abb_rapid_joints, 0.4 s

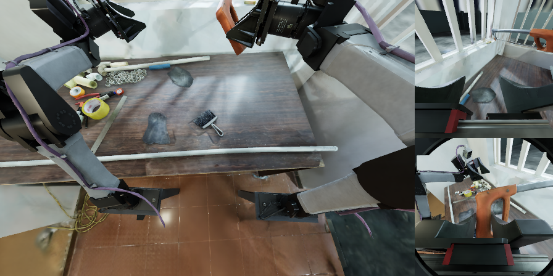R joints 13 105 93 7 -56 6, 459 -52 349, 37 93 -4, 91 -37 -18, 37. L joints 12 125 102 37 63 -15, 588 268 308, 62 -78 11, -78 -62 3, 87. Camera 65 1 571, 34 2 -94, 4 -100 -1
T_ROB_R: MoveAbsJ [12.6,104.9,93.4,6.8,-56.1,6.3], vmax, fine, tool0;
T_ROB_R: g_MoveTo 37.4;
T_ROB_L: MoveAbsJ [12.4,125.1,102.3,37.3,63.0,-14.6], vmax, fine, tool0;
T_ROB_L: g_MoveTo 87.0;

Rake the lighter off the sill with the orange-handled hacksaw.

T_ROB_R: MoveAbsJ [12.4,118.9,116.8,-2.0,-56.8,6.5], vmax, fine, tool0;
T_ROB_R: g_MoveTo 0.0;
